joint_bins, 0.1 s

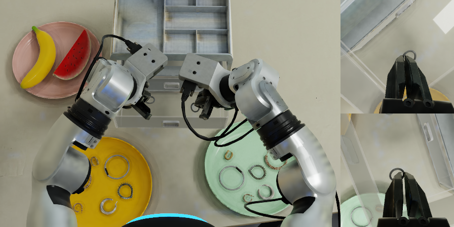R joints -67 -34 46 26 12 53 68, 366 -46 103, 16 49 -86, 94 -34 -2, 3. L joints -74 21 -41 33 -18 80 -44, 381 58 93, 28 -30 -91, -69 -72 2, 2. Camera -1 -2 874, 41 1 -91, 2 -100 0

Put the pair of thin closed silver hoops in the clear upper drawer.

128 128 128 128 128 128 128 0 128 128 128 128 128 128 128 0
